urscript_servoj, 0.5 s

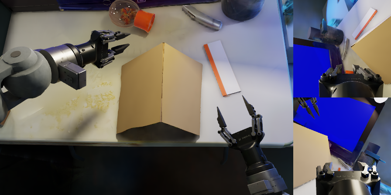R joints -83 38 -11 126 0 -3 36, 416 -114 114, 95 32 1, 29 -85 44, 71. L joints 109 27 -58 -112 -24 0 15, 563 161 218, 60 -55 -57, -57 21 -80, 30. Camera 153 1 864, 35 14 -93, 4 -99 -14
servoj([-1.4565, 0.6716, -0.1920, 2.1933, 0.0038, -0.0465, 0.6267]) # right
rq_move(76) # right
servoj([1.8984, 0.4705, -1.0101, -1.9585, -0.4232, -0.0036, 0.2532]) # left
rq_move(181) # left

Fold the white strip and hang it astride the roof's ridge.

servoj([-0.9291, 0.6427, -0.2460, 2.3544, 0.9876, -0.7318, 0.7919]) # right
rq_move(75) # right
rq_move(180) # left
